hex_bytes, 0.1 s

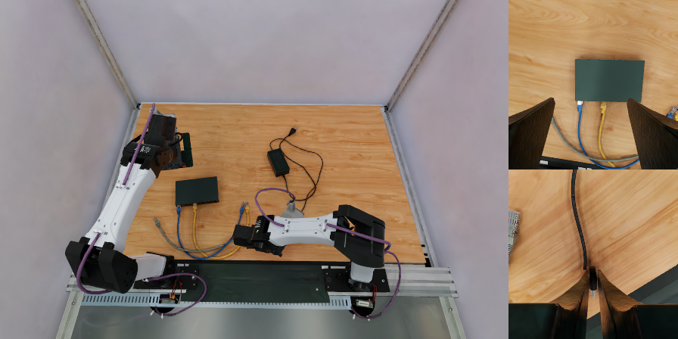R 77 939 265, 31 86 39, 79 -1 -61, 8. L -253 742 468, -11 78 62, 99 2 14, 77. Camera 963, 0 86 51, 100 0 0

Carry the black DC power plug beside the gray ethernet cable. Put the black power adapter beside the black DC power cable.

800800800800800800FFF7F17997D27EC7E28241FA
